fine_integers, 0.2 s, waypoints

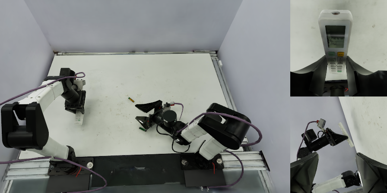R 222 -13 117, 69 69 -21, -32 4 -95, 69. L 261 296 75, 17 -5 -98, -5 -100 4, 36. Camera -185 -26 867, 55 -2 -83, -4 -100 1
22242,-1280,11736,-15563,8930,-3746,6880,26092,29630,7493,30839,-647,2688,3634

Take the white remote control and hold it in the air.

22246,-1278,11758,-15542,8941,-3732,6762,27488,27409,8994,29762,-4115,5207,0
